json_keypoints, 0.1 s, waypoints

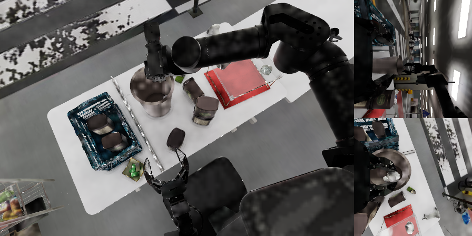R 585 -43 278, 35 -12 -93, -40 -92 -3, 34. L 317 106 293, 97 -23 5, -22 -97 -5, 97. Camera 208 104 956, 25 -16 -95, -54 -84 0
{"right": {"points": [543.5, -28.2, 389.4, 596.1, -18.2, 278.7, 574.5, -67.8, 277.1]}, "left": {"points": [200.5, 133.1, 287.3, 304.2, 49.3, 290.6, 330.2, 162.9, 296.1]}}

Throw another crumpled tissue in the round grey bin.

{"right": {"points": [545.6, -10.9, 376.8, 588.4, -16.5, 264.4, 581.1, -35.1, 264.3]}}
